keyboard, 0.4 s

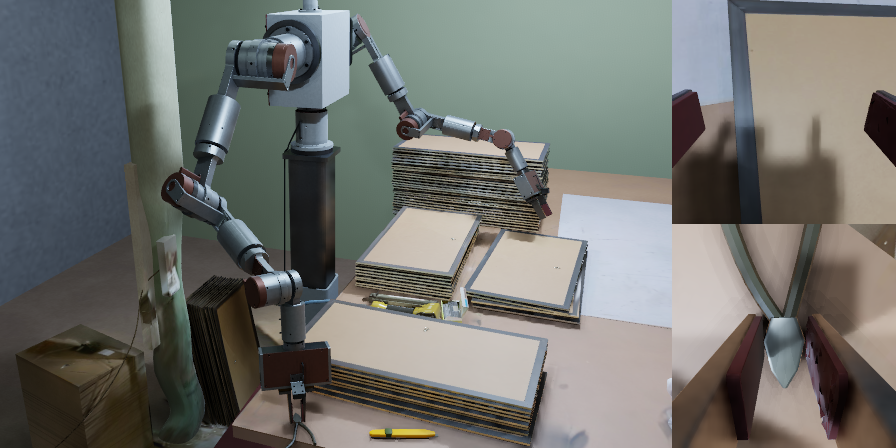R -85 907 1260, 3 99 -17, -98 0 -19, 19. L 737 788 2264, 44 80 -41, -51 -16 -85, 83. Base. Camera 925, 0 34 94, 100 0 0

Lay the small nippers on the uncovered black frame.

R> d2 r15 w1 x19
